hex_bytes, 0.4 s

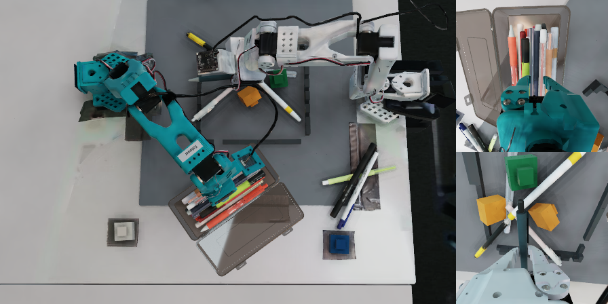R -22 791 250, -33 94 2, 7 5 -100, 9. L -47 817 58, 3 100 -9, -57 9 82, 17. Camera 863, -4 99 16, 100 4 0

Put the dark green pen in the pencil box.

8007F38038027F4800FFF7FE8038097F0802800DFD
